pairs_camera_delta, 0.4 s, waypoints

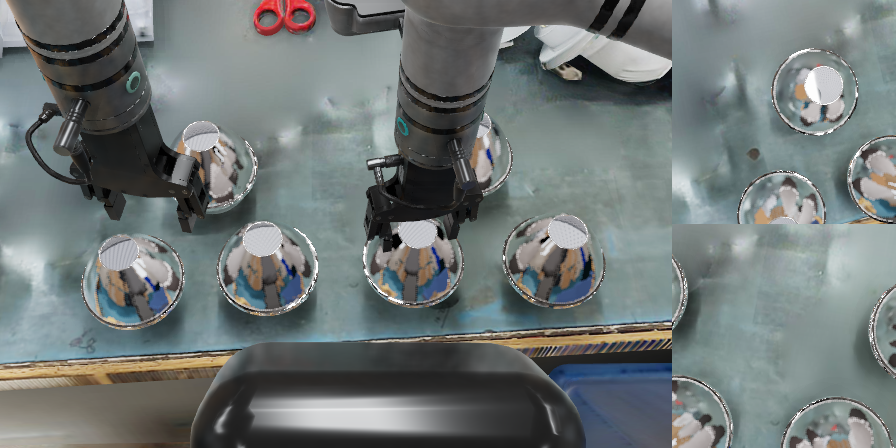R 69 3 698, 1 48 88, 98 -18 9, 52. L -141 -13 635, 1 48 88, 98 16 -10, 53. Camera 731, -1 -48 -88

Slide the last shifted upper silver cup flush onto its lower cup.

R: position x=+9 y=-27 z=-20 rotation rx=+2.1 ry=+0.3 rz=+1.7 grip=+1 | L: position x=+0 y=+0 z=+0 rotation rx=+0.0 ry=+0.1 rz=+0.1 grip=-1
